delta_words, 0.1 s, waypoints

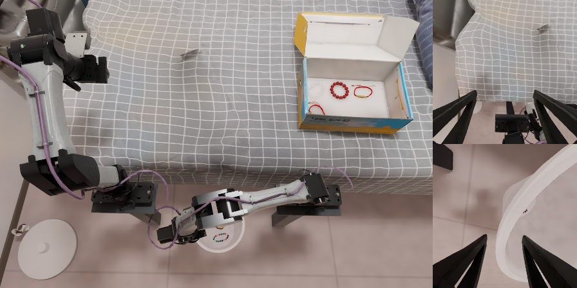R -91 1234 116, 13 99 3, 94 -13 31, 54. L -355 643 486, 0 89 46, 100 0 1, 90. Camera 1470, 0 92 39, 100 0 0

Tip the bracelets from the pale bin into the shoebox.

R left 4 down 22 tipleft 1 open 1
